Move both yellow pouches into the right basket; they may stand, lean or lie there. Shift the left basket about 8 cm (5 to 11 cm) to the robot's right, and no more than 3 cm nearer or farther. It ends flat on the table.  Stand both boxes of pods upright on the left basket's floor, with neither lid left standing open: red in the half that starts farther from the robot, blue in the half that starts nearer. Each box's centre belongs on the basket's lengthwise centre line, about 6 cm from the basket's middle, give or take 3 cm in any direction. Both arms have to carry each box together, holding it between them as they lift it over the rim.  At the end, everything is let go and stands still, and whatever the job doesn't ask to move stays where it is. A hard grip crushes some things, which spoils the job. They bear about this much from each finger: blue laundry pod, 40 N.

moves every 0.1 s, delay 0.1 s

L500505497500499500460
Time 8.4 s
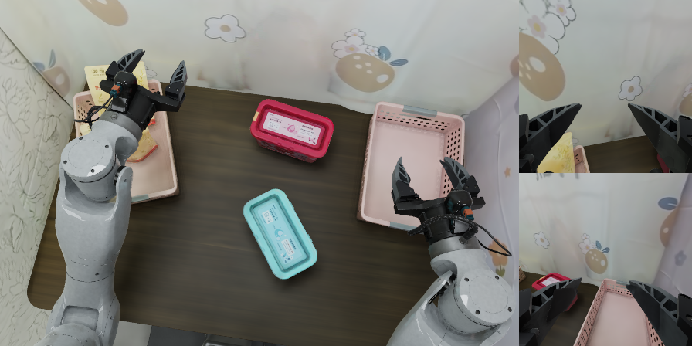C575 R576676302494528596600502506079e544700187 L455671353530524592595500469079e420699227

L499510494499497500460
L500523486498494500472
L500532480498492500490
L501546472496490500500
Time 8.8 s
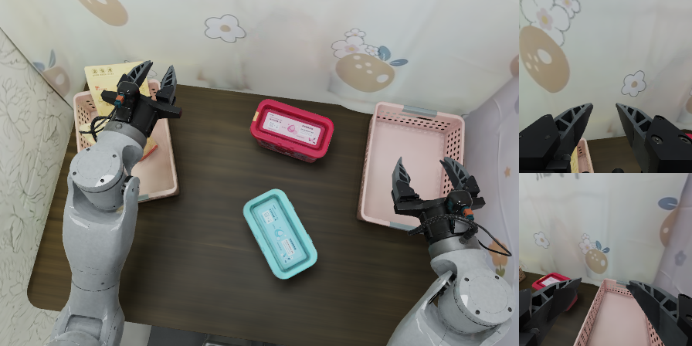C575 R576676302494528596600502506079e544700187 L453681347519525595598500480036e423701217

L500552468496488500500
L501549469496489500500
L500543472496490500500
L499536476492488499500
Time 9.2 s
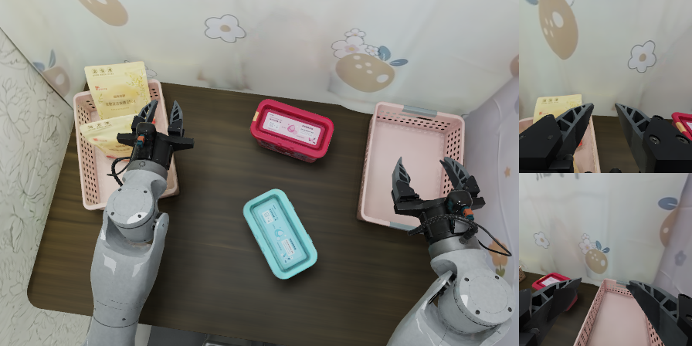C575 R576676302494528596600502506079e544700187 L452696337504528596600501495035e430701203

L498534477486487498500
L498527479486487498500
Re500500500 L499514488493492498500e511498497
Re500500500 L502505497e493501502
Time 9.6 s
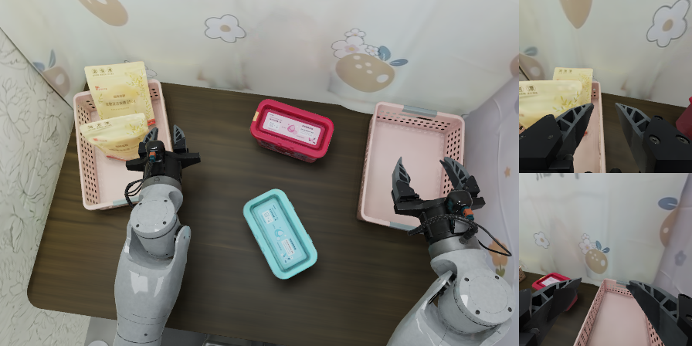C575 R576676302494528596600502506079e544700187 L451707330489544589599498513035e439700197

Re500500500 L500501500e487502504
L497510492495495501500
L496513490493493501500
Re500500500 L502508495496497499500e506499501
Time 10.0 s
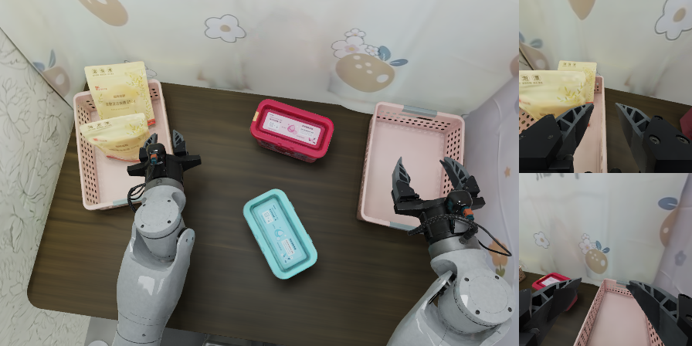C575 R576676302494528596600502506079e544700187 L449711327484548586598500518035e438700197

L500505496497497499500
L499503497
L502502499
hold
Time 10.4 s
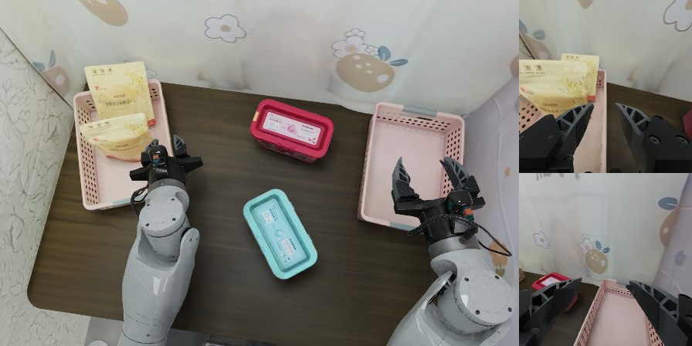C575 R576676302494528596600502506079e544700187 L449712326482551584598500521035e441700197

hold
hold
hold
hold
hold
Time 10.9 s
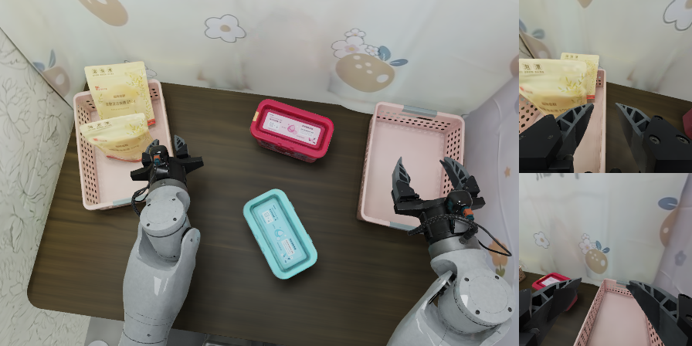C575 R576676302494528596600502506079e544700187 L449712326482551584598500521035e441700197

hold
L499505503
L498510505
L497517506499500500488
L496521507500500500488
L496519505500500501494
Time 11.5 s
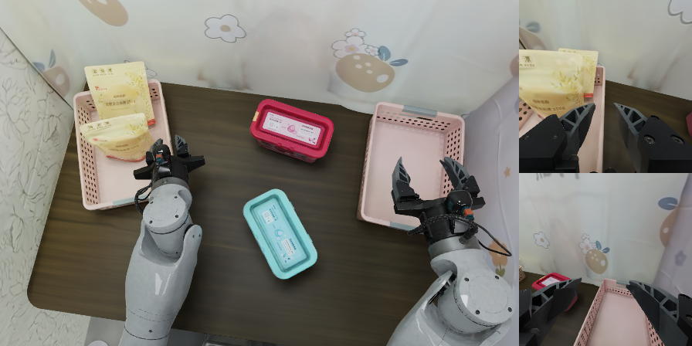C575 R576676302494528596600502506079e544700187 L449718329482551584598499521024e441700198

L496516501
L497508501500500501476
L497504500500500501476
L498502500499501501490
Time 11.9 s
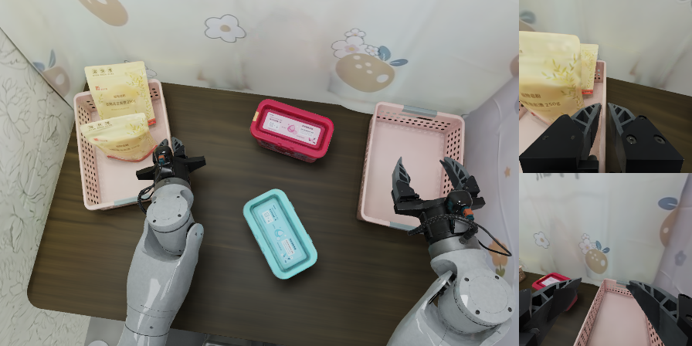C575 R576676302494528596600502506079e544700187 L449721329482551584598499522007e440700198

L498502500499501500493
L498502500500501500493
L498502499500500500493
L501502497500501501493
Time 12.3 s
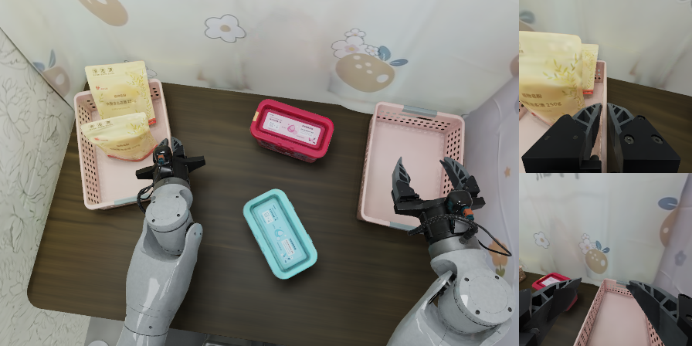C575 R576676302494528596600502506079e544700187 L449721329482551584598499521007e439701198

L504502495499503501493e491501497
L511502489499506500493
L517502485500509500493
L522502481500512500493
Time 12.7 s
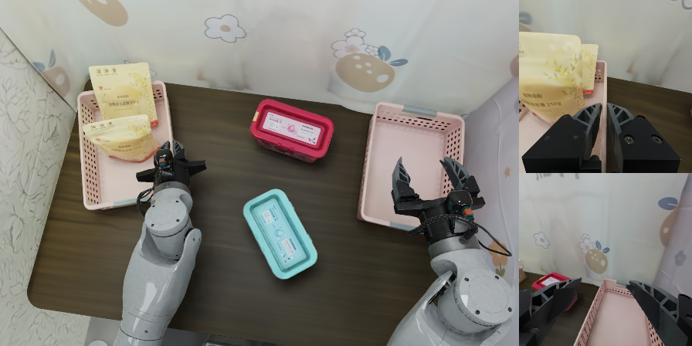C575 R576676302494528596600502506079e544700187 L452721326487550585599500515007e435700195

L525502479499513500494
L526502477499513500494
L526502477499513499493
L523502479499512499494
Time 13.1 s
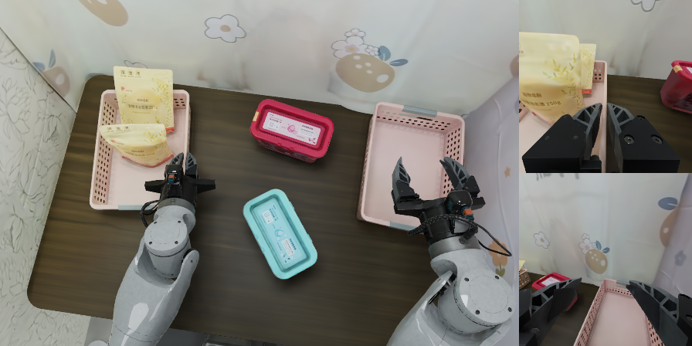C575 R576676302494528596600502506079e544700187 L461721318502551586600500497007e428699190

L520502480499511500494
L515502485500508500494
L510502490500506500494
L506502494499503500494
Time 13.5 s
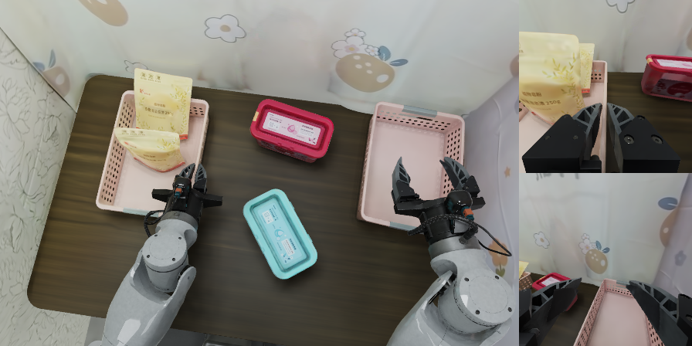C575 R576676302494528596600502506079e544700187 L466721313512550586599500486007e423698187

L504502497
L503502498
L503502498
L503502498
L503502498
L503502498
L503502498
L502501499500501500521
L500500500500500500521
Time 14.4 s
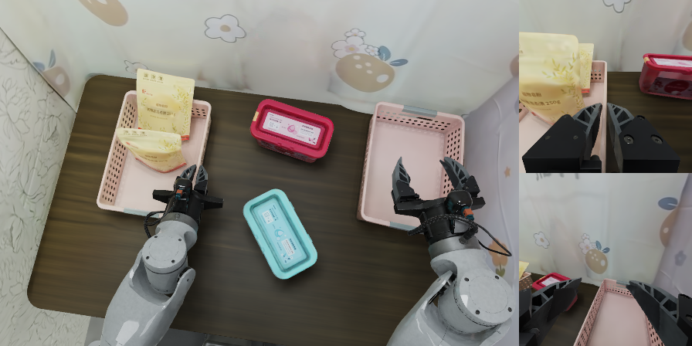C575 R576676302494528596600502506079e544700187 L467721312512551585599500485012e422698186

R493502501500497500468 L499492499503500500515
R485504502500494501468 L498484498506500499500
R468510505500488501482 L491472486513500498500
R455514508500483502500 L484465475520501497500
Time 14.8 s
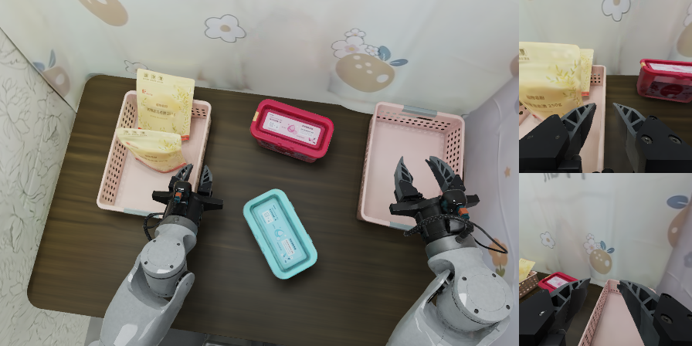C575 R569677303485527595599502515048e545700187 L466714311513540591599499486027e416693181

R442519510499478503500 L468474462521501497540
R436520511499476502500 L454481456521501498540
R434520511500475502500 L446492465515500500536
R434519511500475503500 L446498477509500501518
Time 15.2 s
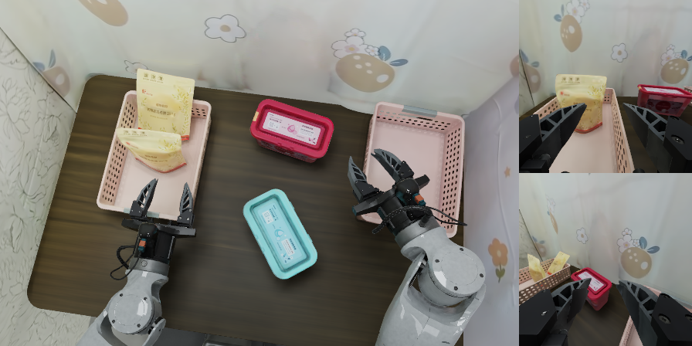C575 R544685307453526584588505548048e547699189 L450704296515511598599498485072e401679167

R434518512499475503500 L459499488506500501507
R433516512500475502500 L474500492503500502500
R433515512500476502500 L489499497
R433515512498477502500 L497499499
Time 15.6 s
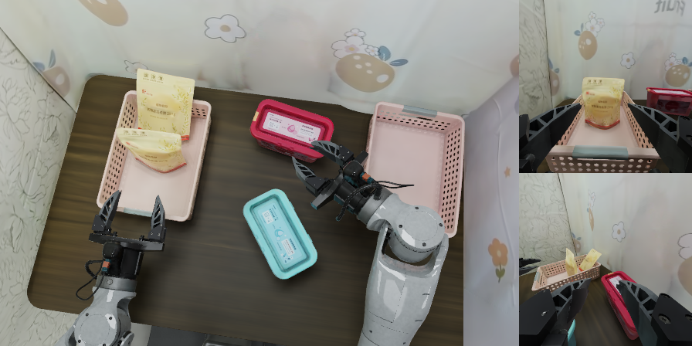C575 R512694312423525558562510578048e549697202 L438704292515506599599500485078e394670162

R433513512497478501500
R433512512497479499500
R432511513497480499500 L500498501
R432509513497480500500 L500498501
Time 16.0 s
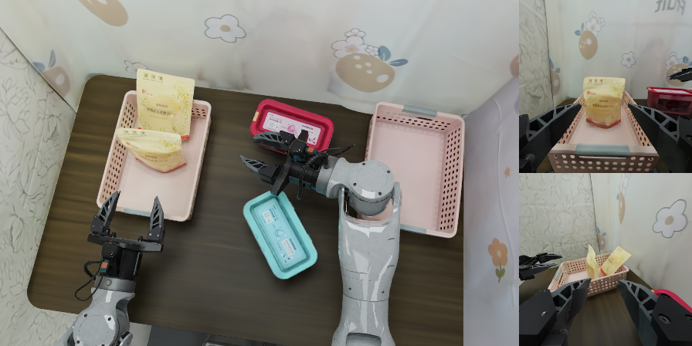C575 R488699316410527535539513591048e546694217 L438704292515506599599500485078e393670162

R439508511498481500500
R445507510498483500500e485474547
R462505508498489500500e491478534
R478504506499493498500
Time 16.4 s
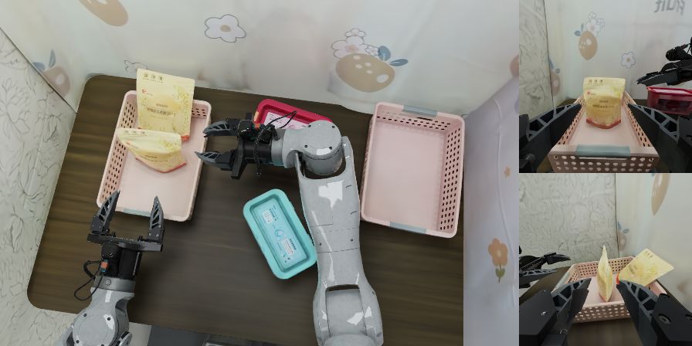C575 R466703319404527512517517597048e540687233 L438704292515506599599500485078e393670162

R491501503499497499500
R496499501
hold
hold
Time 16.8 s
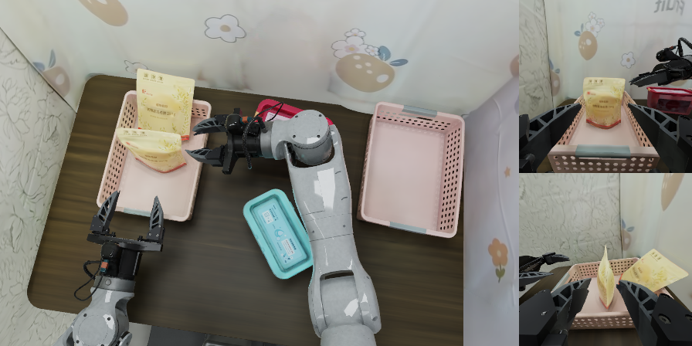C575 R464703320404528509515517597048e538684238 L438704292515505599599500485078e393670162

R494501500
R489503501
R477505502
R467507503
R467504501501500500476
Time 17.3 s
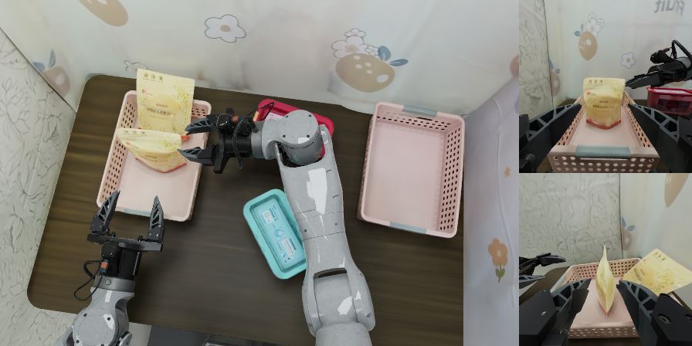C575 R456705321404528510515518597048e534683239 L438704292515505599599500485078e393670162

R473502501501500500476
R480501501500500500488
R484501501
R492500501500500500476
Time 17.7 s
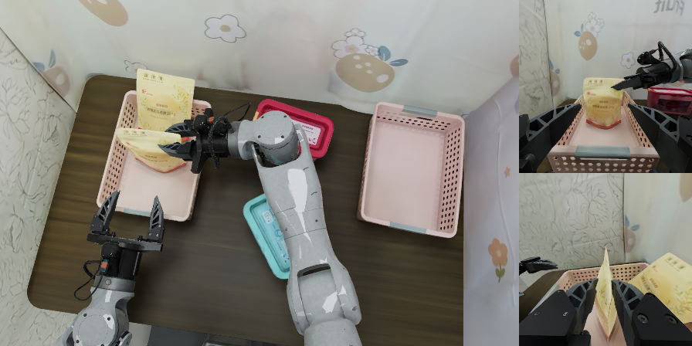C575 R447706322404528510515517597019e529682240 L438704292515505599599500485078e393670162

R497500500500500500476
R500500500500500500488
R500500500500500500492e504498502
R499500500500500500494
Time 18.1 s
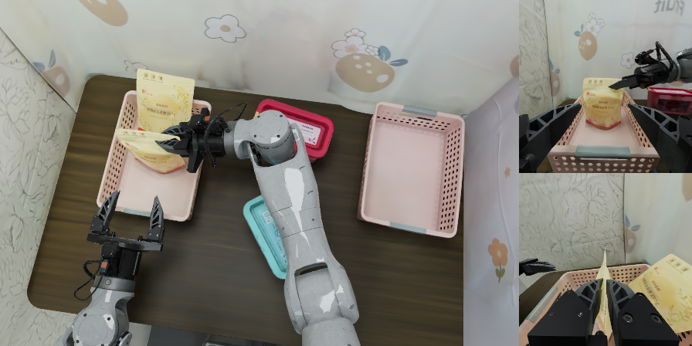C575 R446705322404527510515518597006e529682240 L438704292515505599599500485078e393670162

R501502500501499499495
hold
hold
hold
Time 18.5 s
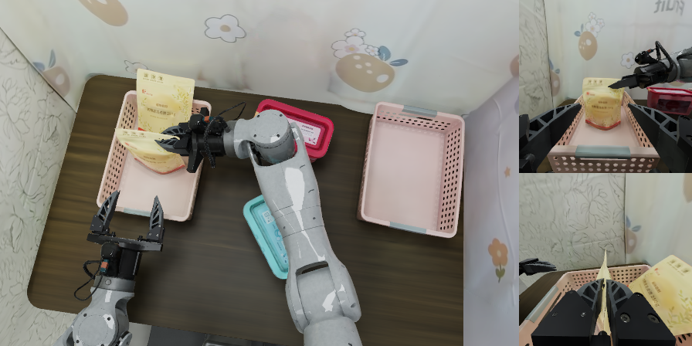C575 R446705322404527510515517598005e529682240 L438704292515505599599500485078e393670162

R501493500500501501497
R502486500500502502497
R503465499501504505497
R505447500502506507497
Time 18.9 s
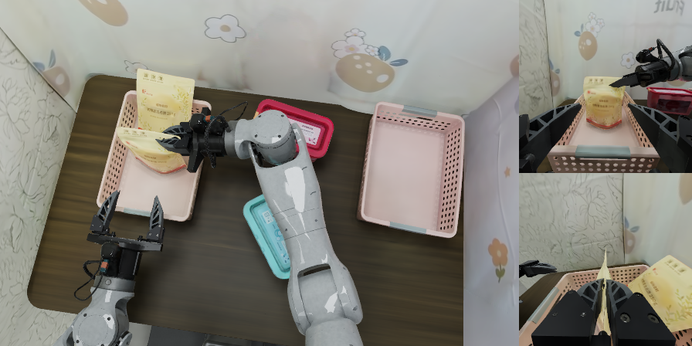C575 R447700322404526513518518597005e530683239 L438704292515505599599500485078e393670162

R506440499503507508497
R506442498502507508497
R504457498502504506497
R502471499502502504497
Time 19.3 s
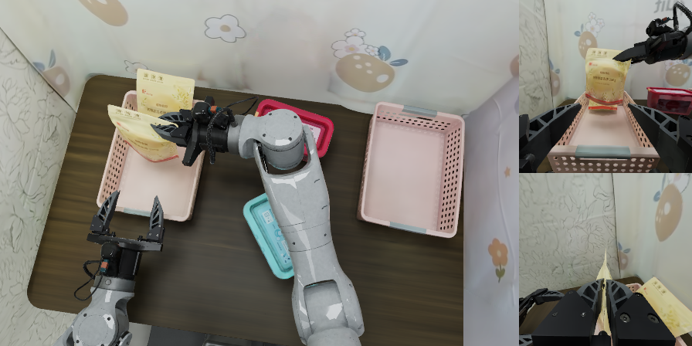C575 R450679322404518523526518595005e532687235 L438704292515505599599500485078e393670162

R501485499
R499491498
R499494499
R499494499
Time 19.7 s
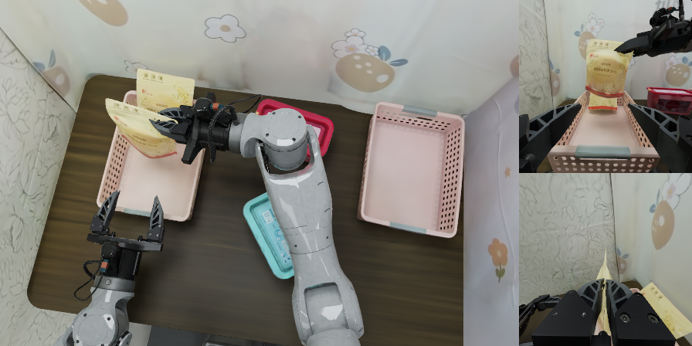C575 R450678322404517524527518595004e532687234 L438704292515505599599500485078e393670162

R499494499
R499494499
R499496499
R499497500
R499498500
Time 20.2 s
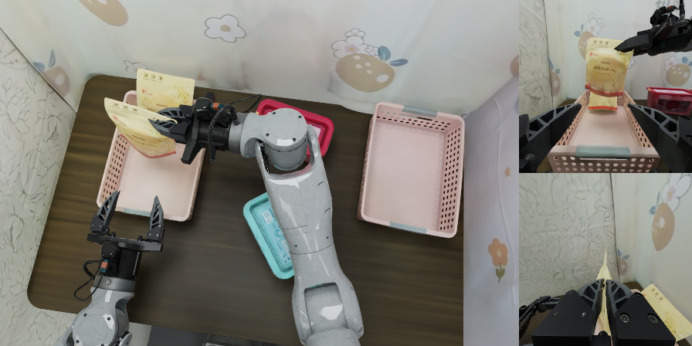C575 R450677322404516523526518595004e532687234 L438704292515505599599500485078e393670162

hold
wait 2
R508500500500503500497
R515500499500505500497
R533502498499510500497
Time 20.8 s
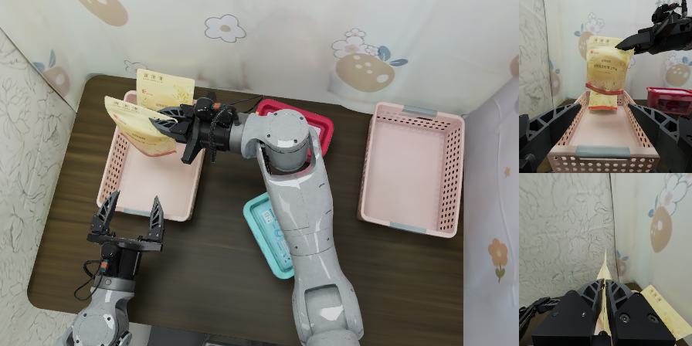C575 R452675322405515527529517594004e533689231 L438704292515505599599500485078e393670162

R546502497499514500497
R561502496500519501497
R569501494500522501497
R574502493499522501497
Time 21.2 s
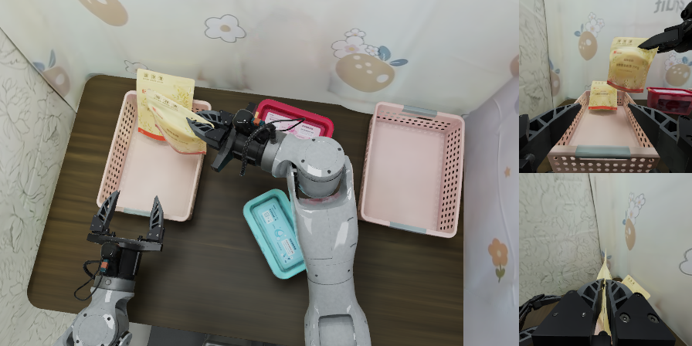C575 R476675321415514550552518583004e537695218 L438704292515505599599500485078e393670162

R574501493499522501497
R574502494499523500497
R573502493499523500497
R573502493499523501497
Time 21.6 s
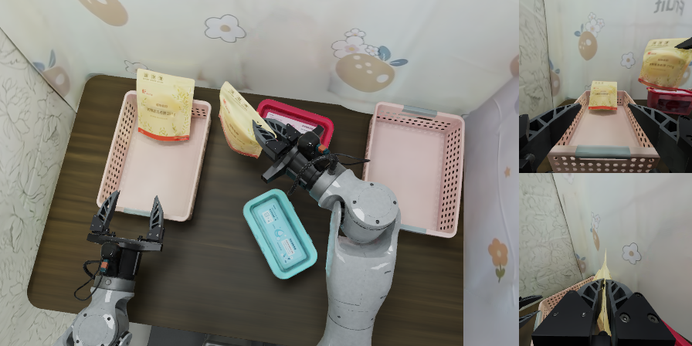C575 R507674319436514575576519562004e539700203 L438704292515505599599500485078e393670162

R573502493499523501497
R572502493499522501497
R573502493499521500497
R573502493499521500497
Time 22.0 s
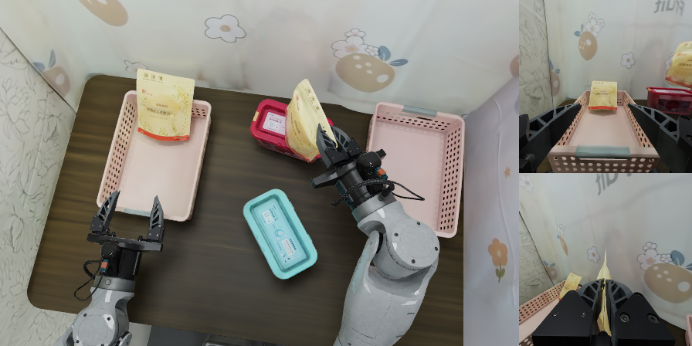C575 R537674317463514592592520534004e536701195 L438704292515505599599500485078e393670162

R574502493500522500497
R573502493500522501497
R573502493499521501497
R573502494499521500497
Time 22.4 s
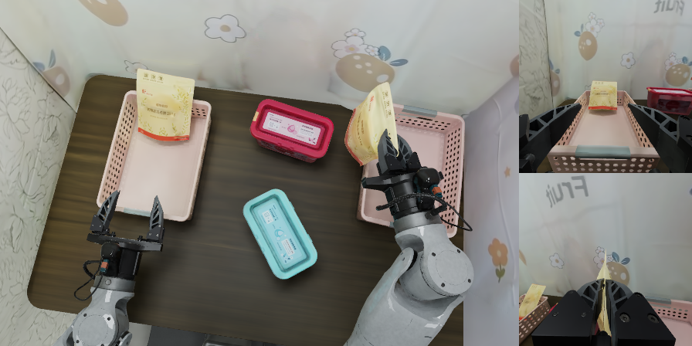C575 R572674314497514599598521500004e533701195 L438704292515505599599500485078e393670162

R574501495500521500497
R565510495499520501497
R558519495498519501497
R537537497494512502497e500500500
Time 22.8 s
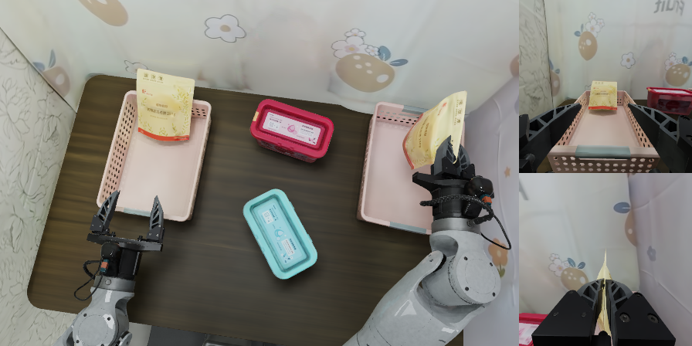C575 R596678312522515596594522475004e533701198 L438704292515505599599500485078e393670162

R521550498490506502497
R510552498490502502497
R506547499492502502497
R503533499495501501497
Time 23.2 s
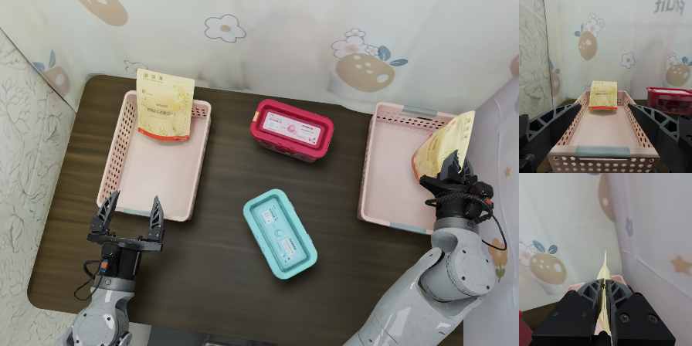C575 R602697311528527592591522466004e533701197 L438704292515505599599500485078e393670162

R499523500497500500497
R499516500
R499515500
R499509499
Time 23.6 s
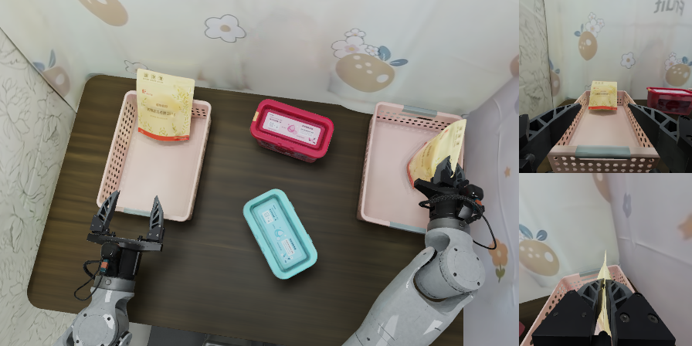C575 R603704311528529592591521465004e532701196 L438704292515505599599500485078e393670162

R499505499
R499504499
R499504499
R499504499
R499504499
R499504499
R499503500
R500503500
R500502500500500500523
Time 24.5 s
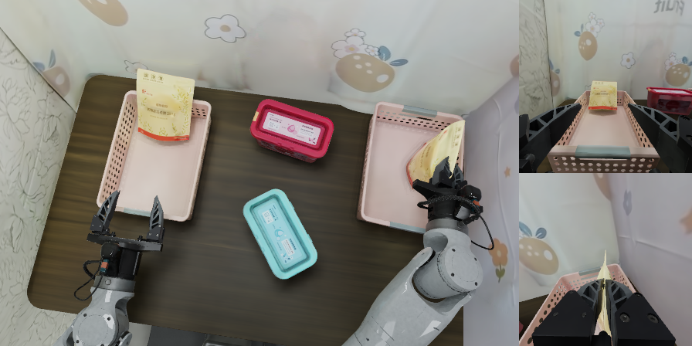C575 R602704311528529592592521466004e532701196 L438704292515505599599500485078e393670162

R500500500500500500523
R500495496500500500515
R500487492
R501474481
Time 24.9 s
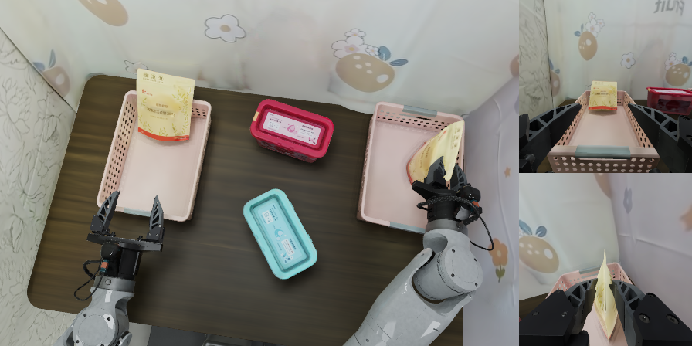C575 R602704310528530591592521466026e532701194 L438704292515505599599500485078e393670162

R501465473
R487467481503495496537
R471475491503490494537
R453485502503485492523
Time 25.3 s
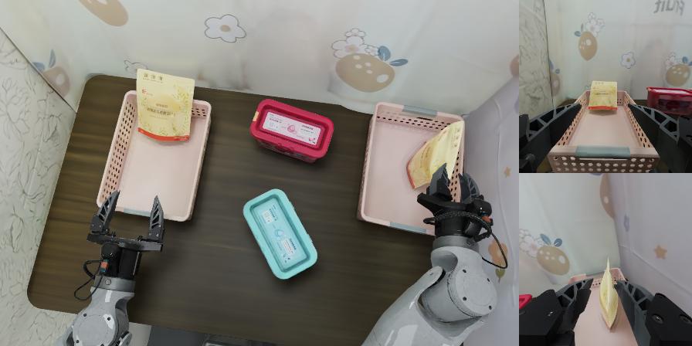C575 R596693302522527594594518473059e532701188 L438704292515505599599500485078e393670162

R441488510505481490505
R436496515503481493500
R436499517501482495500
R436500522500483498500
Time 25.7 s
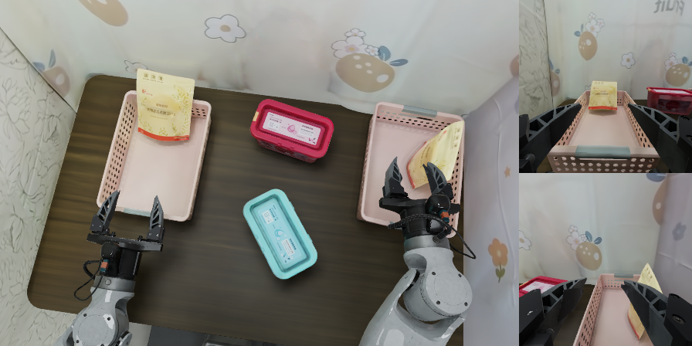C575 R570691308498522597600509500063e533701183 L438704292515505599599500485078e393670162

R438503524498484501500
R438503526498484502500
R439502527498484501500
R439503527498484501500
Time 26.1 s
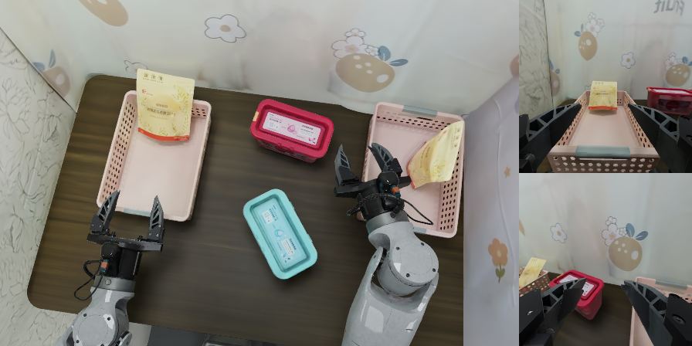C575 R541695319473527592596512525063e535701189 L438704292515505599599500485078e393670162

R439502528499485502500
R439503527498485502500
R439503527498484502500
R440502528499484502500
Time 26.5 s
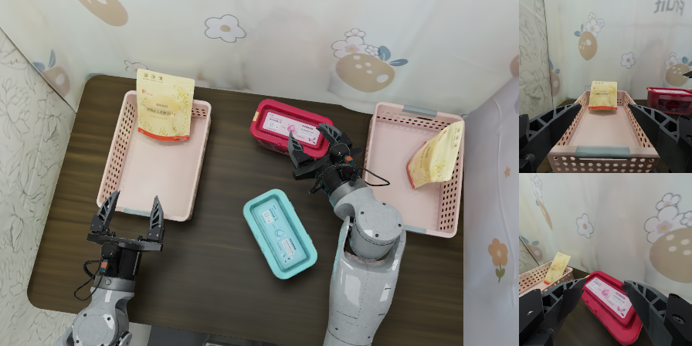C575 R519698328455530584589516542063e536700200 L438704292515505599599500485078e393670162

R439501528499485502500
R439502529498485502500
R440503530498485502500
R443505532497488501500
